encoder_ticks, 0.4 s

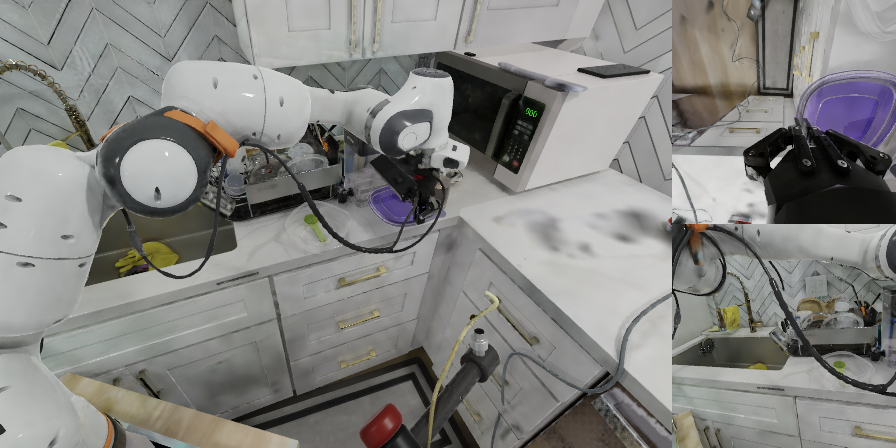R joints -17 41 -30 -71 19 114 8, 606 -470 91, 6 -9 -99, 82 57 0, 12. Camera -42 -430 588, 74 20 -64, 26 -97 -1
1850,2513,1711,1242,2268,3345,2143,12

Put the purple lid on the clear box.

1860,2485,1713,1201,2257,3361,2154,0
